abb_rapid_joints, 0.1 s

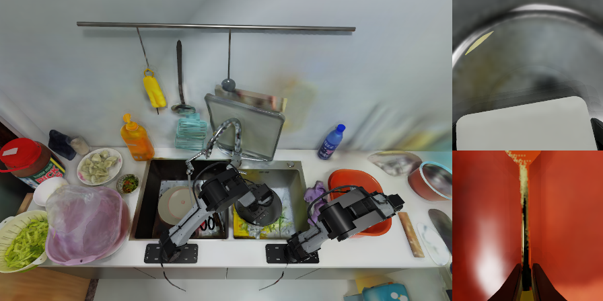R joints -68 93 52 -42 -18 -64, 154 -479 229, 33 1 -94, -5 -100 -2, 9. L joints -57 135 65 -2 -2 -5, 236 -123 60, 20 -25 -95, -79 -61 -1, 89. Camera -185 41 1178, 56 -2 -83, 0 -100 2
T_ROB_R: MoveAbsJ [-68.4,93.0,52.2,-42.1,-17.7,-64.1], vmax, fine, tool0;
T_ROB_R: g_MoveTo 8.6;
T_ROB_L: MoveAbsJ [-57.1,135.4,65.5,-1.6,-2.1,-4.5], vmax, fine, tool0;
T_ROB_L: g_MoveTo 89.2;

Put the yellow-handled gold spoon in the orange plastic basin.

T_ROB_R: MoveAbsJ [-68.3,92.5,52.1,-42.2,-17.9,-64.1], vmax, fine, tool0;
T_ROB_R: g_MoveTo 0.0;
T_ROB_L: MoveAbsJ [-57.1,135.6,65.6,-1.3,-2.1,-4.5], vmax, fine, tool0;
T_ROB_L: g_MoveTo 47.8;
